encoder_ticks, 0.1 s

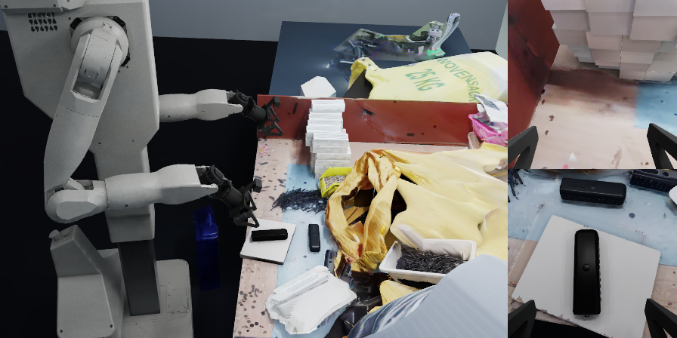R joints 25 -13 6 115 -24 -45 -19, 426 -236 121, 66 -3 -75, -5 -100 0, 89. L joints -6 8 1 -98 0 40 1, 592 289 147, 79 6 -61, -2 -99 -12, 89. Torso joints -170. Base. Camera 234 -1686 1311, 11 82 -56, 99 -13 0
2335,1895,2115,3355,1779,1541,1830,89,1974,2141,2057,932,2051,2499,2061,89,-170,0,0,2048

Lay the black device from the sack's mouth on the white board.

done
